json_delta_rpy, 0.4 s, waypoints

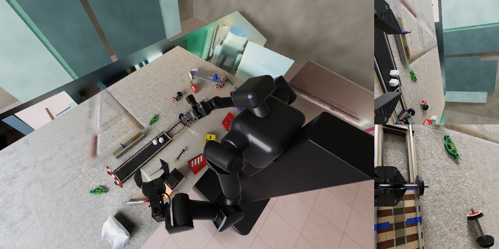R 424 46 48, 50 22 -84, -1 -97 -26, 8. L 263 451 254, 89 -35 -28, -36 -93 0, 108. Camera -38 468 996, 38 -36 -85, -70 -71 -1

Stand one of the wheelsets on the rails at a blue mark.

{"right": {"rotation": {"roll": 0.2, "pitch": 1.2, "yaw": 0.5}, "grip": 0.00}}
